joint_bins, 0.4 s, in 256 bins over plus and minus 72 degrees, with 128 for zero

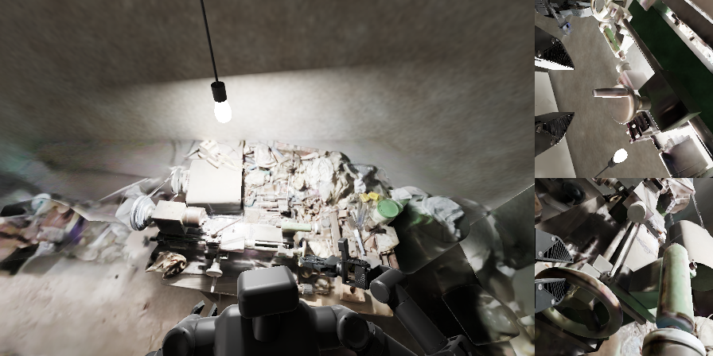R joints 69 -52 -60 -149 -92 41 18, 273 -180 175, 43 77 -47, 55 -64 -54, 19. L joints 66 35 15 -108 111 67 -71, 120 227 158, 72 -53 45, 13 74 66, 51. Camera -47 -5 1161, 62 -3 -78, -6 -100 -1

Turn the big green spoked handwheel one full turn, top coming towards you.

131 150 162 126 205 87 154 36 128 128 128 128 128 128 128 119
